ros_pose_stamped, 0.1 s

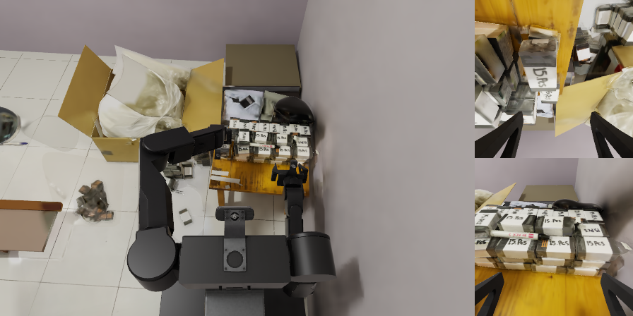R 442 -235 171, 94 -1 -34, -2 -100 0, 99. L 603 61 137, 40 0 -92, 2 100 1, 69. Camera -142 7 1247, 50 -2 -86, -1 -100 2
right_pose: {position: {x: 0.4418, y: -0.2348, z: 0.1713}, orientation: {x: 0.817, y: -0.008, z: 0.576, w: 0.003}}
right_gripper: {position: 0.0987}
left_pose: {position: {x: 0.6033, y: 0.0610, z: 0.1368}, orientation: {x: 0.011, y: 0.979, z: 0.003, w: 0.206}}
left_gripper: {position: 0.0694}

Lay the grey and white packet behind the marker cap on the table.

left_pose: {position: {x: 0.6041, y: 0.0618, z: 0.1399}, orientation: {x: 0.011, y: 0.978, z: -0.001, w: 0.206}}
left_gripper: {position: 0.0697}
